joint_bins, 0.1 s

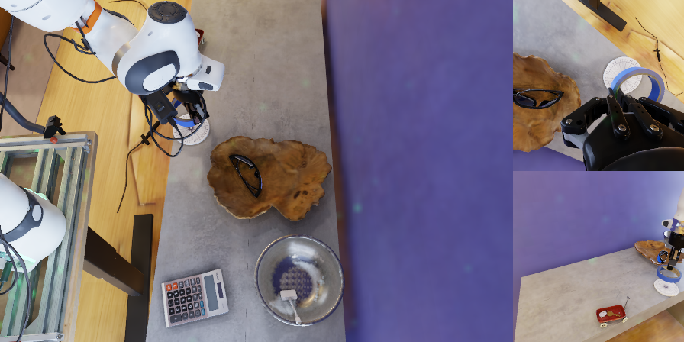R joints 36 13 -1 -145 -2 159 8, 372 272 95, 0 1 -100, -50 86 0, 12. Camera 492 -321 937, 3 45 -89, 100 -7 0

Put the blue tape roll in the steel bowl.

128 128 128 128 128 129 128 1
